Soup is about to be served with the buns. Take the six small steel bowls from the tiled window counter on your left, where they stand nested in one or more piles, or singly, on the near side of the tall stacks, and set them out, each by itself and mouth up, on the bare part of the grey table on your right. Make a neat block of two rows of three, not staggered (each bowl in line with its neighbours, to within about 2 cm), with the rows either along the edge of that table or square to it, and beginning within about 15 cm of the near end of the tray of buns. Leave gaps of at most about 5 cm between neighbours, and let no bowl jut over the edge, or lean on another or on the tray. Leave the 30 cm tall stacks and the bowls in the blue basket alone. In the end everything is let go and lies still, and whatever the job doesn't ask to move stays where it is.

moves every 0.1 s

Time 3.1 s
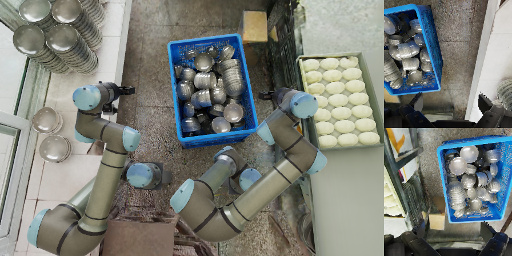C576 R582732344503587548400502501087 L415733352503587549400501504088

R495505502499500501460 L491502495500499500460
R490510503497500502460 L483504490500498499460
R484517505493499505460 L470507483500491497460
R483520506491499507465 L465508480500486495465
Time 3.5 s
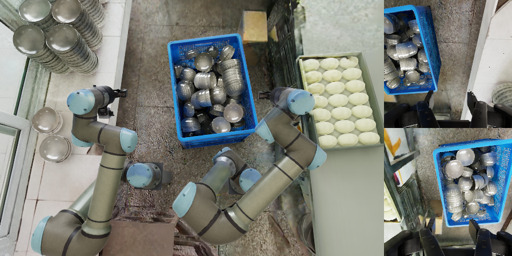C576 R578736345499590544400498501051 L408735348501587549400503498052

R478525507487499510480 L456509474501478492480
R475528507486499511491 L453510472501474490490
R471532508483498513500 L447512469501470489500
R470535509483498514500 L445513468501469489500
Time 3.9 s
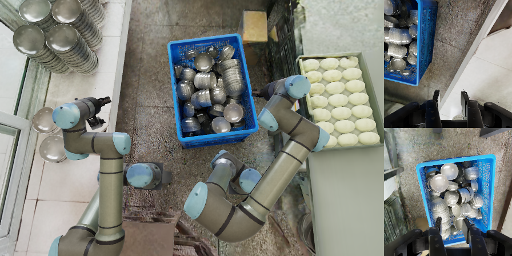C576 R569747348485595526401484501036 L390739337496587549407515466037

R472534508483498513500 L444513465501469489500
R474532507485498512500 L446512464501469489500
R480527505487498510500 L447512462500469489500
R483524504489499509500 L448513461500469488500
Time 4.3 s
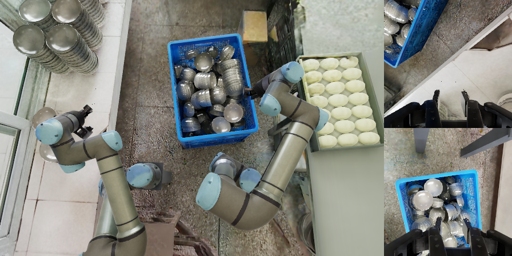C576 R560758350470595507405470503036 L370743324489588546431527433037

R488520502492500506500 L450514458501469488500
R490517502495500504500 L452514457501469489500
R495510501 L454514455501469489500
R498504501 L455513454500469489500
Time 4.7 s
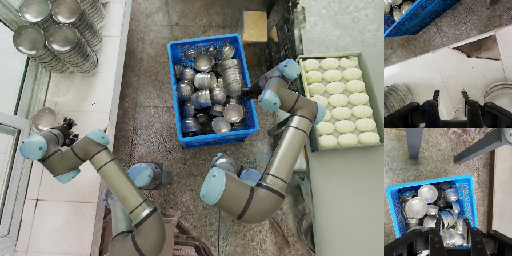C576 R557763350466594501406466505036 L353748307484590542466535413037

L457512451501468489500
L458512450501468489500
L460514449501468489500
L460515450501469489500
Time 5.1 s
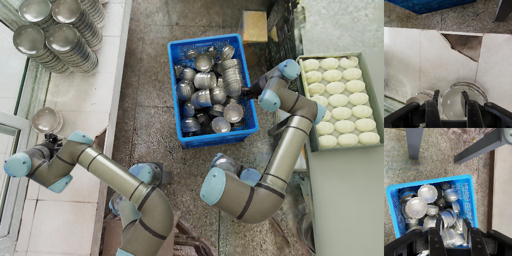C576 R557763351466594501406466505036 L338753289481592535509537408037

L462518454501471489500
L463521458501472490500
L469526468501477492500
L473529476500480493500
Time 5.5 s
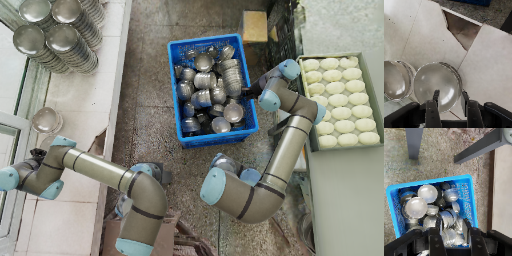C576 R557764351466594501406466505036 L325762275482594530543535417037

L482528488500489496500
L487526496500494498500
L495515501
L498507501
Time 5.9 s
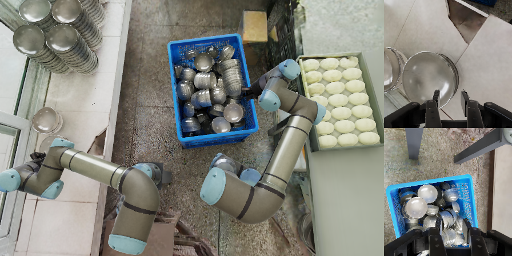C576 R557764351466594501406466505036 L321770273482594529550534420037

hold
hold
L503511502
L506522505
L505530507
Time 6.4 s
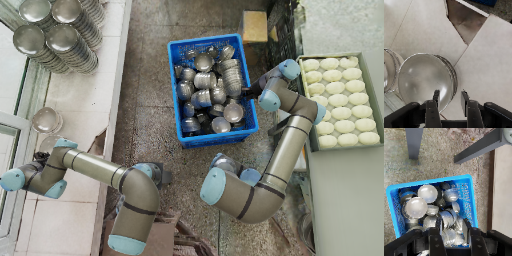C576 R557764351466594501406466505036 L322775274482594529550534420037

L501530509
L498525507
L498519506
L498509503500500500464
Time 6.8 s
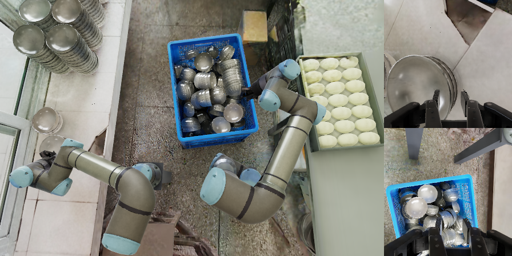C576 R557764351466594501406466505036 L322783276482594529550534420036

L499503501500500500464
L500500500500500500465
L500500500500500500480
L500500500500500500495
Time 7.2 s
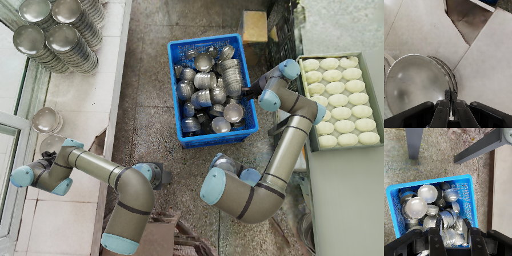C576 R557763351466594502406466505036 L322783277482594529550534420004

hold
L500489500
L500478500
L501463500
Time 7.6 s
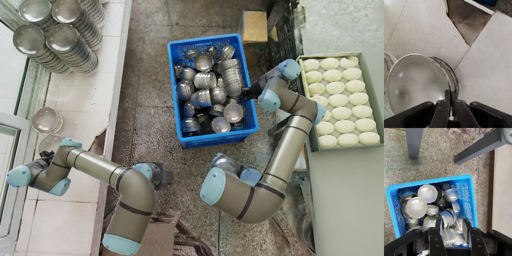C576 R557763351466594502406466505036 L322779276482594529550534420004

L501457500
L501458500
L501464501
L501480500
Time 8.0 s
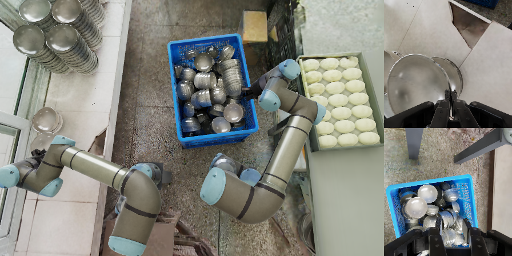C576 R557763351466594502406466505036 L323766276482594529550534420004

L500491500
hold
hold
L510497504
L521495508
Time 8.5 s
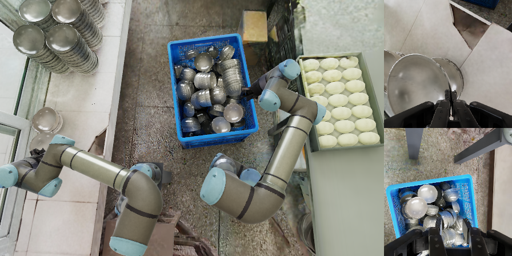C576 R557763351466594502406466505036 L323764277482594529550534420004

L536495519500504500497
L541497527500508500497
L548500540500516500497
L551501547500520499497
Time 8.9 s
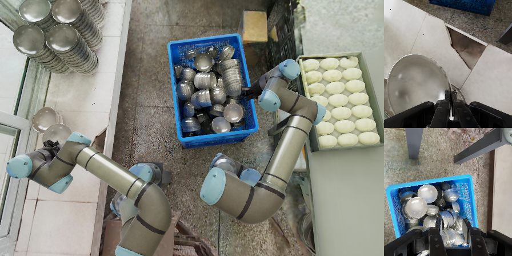C576 R557763351466594502406466505036 L340762288486594531539534415004

L554503554500524499497
L554503556500524500497
L554505558500525500497
L553504559500525500497
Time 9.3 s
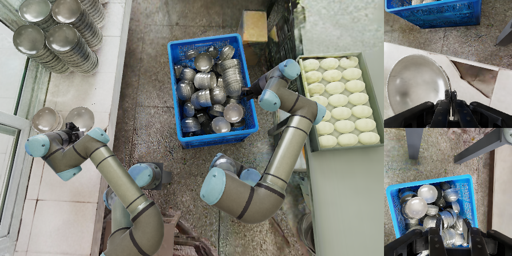C576 R557763351466594502406466505036 L359763309496594534511534407004

L552505559500524500497
L553504559500524500497
L555505556500524500497
L558504554500524500497
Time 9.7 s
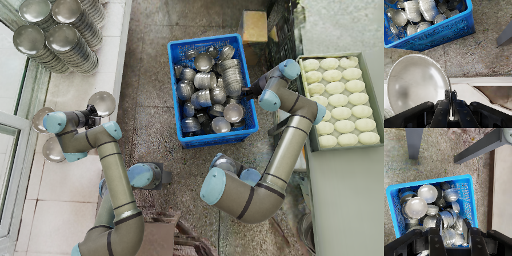C576 R557763351466594502406466505036 L379765330507594533482534408004

L562503550500524500497
L564504547500524500497
L567504541500524500497
L569504537500524500497
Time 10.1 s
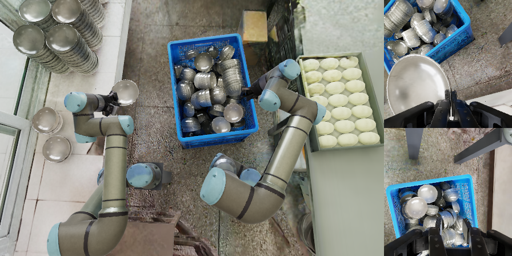C576 R557763351466594502406466505036 L399767345515594530459534415004

L573503531500524500497
L575503527500524500497
L577503519500524500497
L578504515500524500497
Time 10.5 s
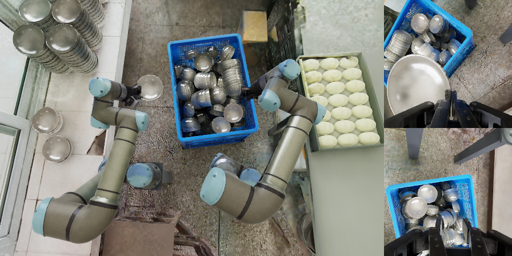C576 R557763351466594502406466505036 L429768356524594523432533434004

L579504508500524500497
L579503504501524499497
L579503499501524499497
L579503496500524500497
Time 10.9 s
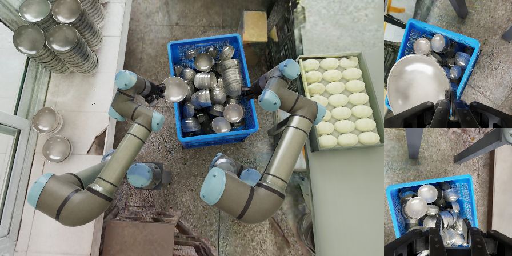C576 R557763351466594502406466505036 L458770357531594515416534458004

L579503495500524500497
L579503495500523500497
L579503495500523500497
L580503495500523500497
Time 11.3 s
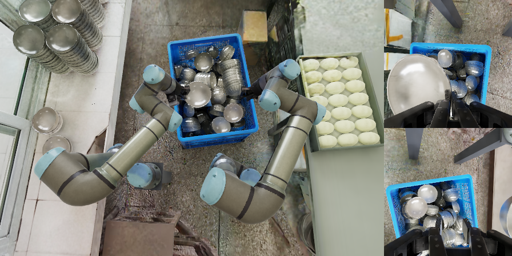C576 R557763351466594502406466505036 L487771355533594505407534484004

L575503496500520500497
L571503496500517499497
L560502495500511500497
L552501494500507500497
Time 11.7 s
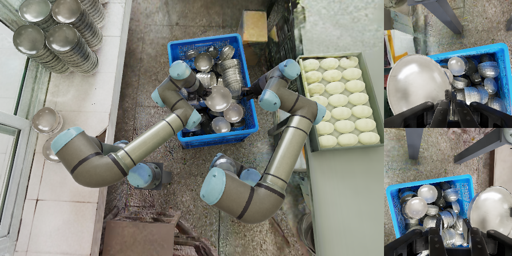C576 R557763351466594502406466505036 L511773353534594499406534503004

L538500496
L531500497
L516500499
L507500499
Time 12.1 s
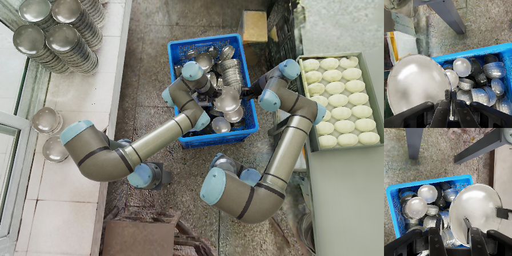C576 R557763351466594502406466505036 L521773352534594498406534504004

hold
hold
R497509500
R495518501
R493524501
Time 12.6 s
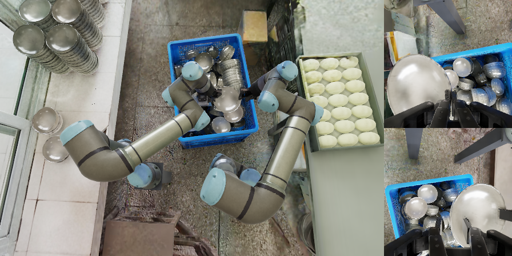C576 R556766351466594502406466505036 L521773352534594498406534504004

R493523501
R494518501
R495514500
R497507500500500500464
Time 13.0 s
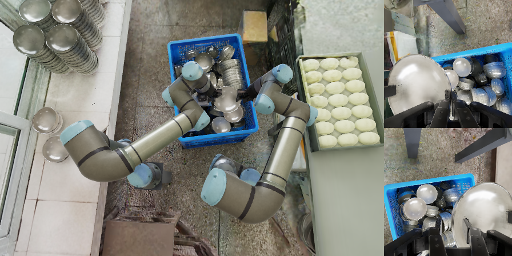C576 R554773351466594502406466505035 L521773352534594498406534504004

R498503500500500500464
R499500500500500500466
R500501500500500500481
hold
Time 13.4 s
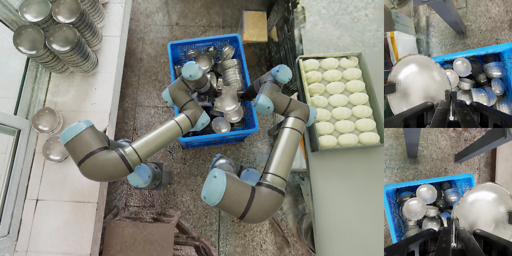C576 R554774351466594502406466505004 L521773352534594498406534504004

hold
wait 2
L500500500500500500533
L500500500500500500533
L498493500500500500533
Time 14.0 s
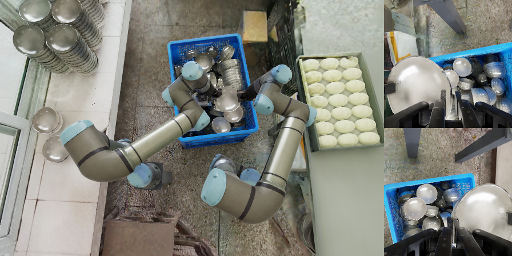C576 R554774351466594502406466505004 L521773352534594498406534504016

L495486500500500500520
R506501499 L491476500500500500508
R513501498 L489472500
R524502496 L479474499500499500500
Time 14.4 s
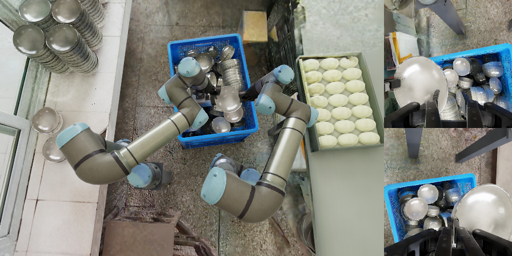C576 R557774351466594502406466505003 L518764352534594498406534504036

R529502495 L470480498500498500500
R538503492500503500497 L456489497499491500500
R543504489500506500497 L449494496498486500500
R552505484500513500497 L439498495498478500500
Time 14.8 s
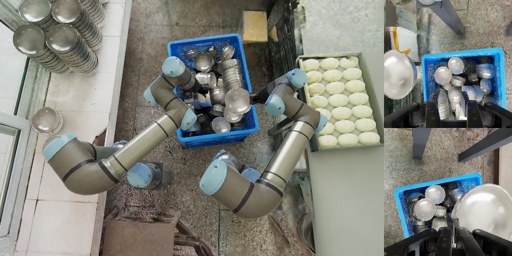C576 R569775348466594503406466508003 L505759352534594501406534495036

R556505480500517500497 L435499494498475500500
R563506475500521500497 L432501494497473500500
R567507473500523500497 L432501494497473500500
R570507471500524500497 L432502494497473500500
